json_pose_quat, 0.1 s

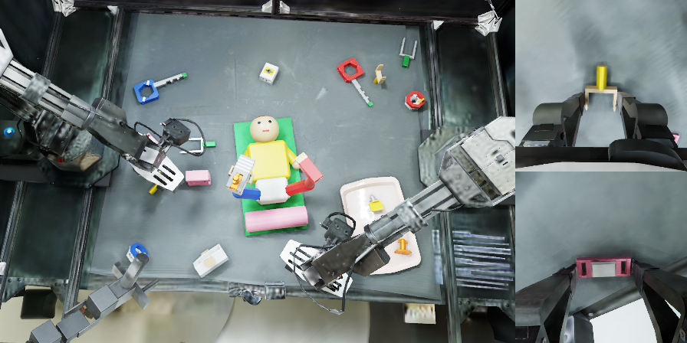R -267 -97 12, 1 0 -100, -52 -86 0, 46. L -69 261 14, -1 -2 -100, 55 83 -2, 38. Camera -292 25 909, 28 0 -96, 5 -100 1
{"right": {"position": [-0.267, -0.097, 0.012], "rotation": [0.000, 0.963, -0.268, 0.005], "gripper": 0.046}, "left": {"position": [-0.069, 0.261, 0.014], "rotation": [0.001, -0.289, -0.957, 0.012], "gripper": 0.038}}

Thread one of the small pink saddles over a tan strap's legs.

{"right": {"gripper": 0.002}, "left": {"position": [-0.068, 0.265, 0.008], "rotation": [0.000, -0.294, -0.956, 0.000], "gripper": 0.000}}
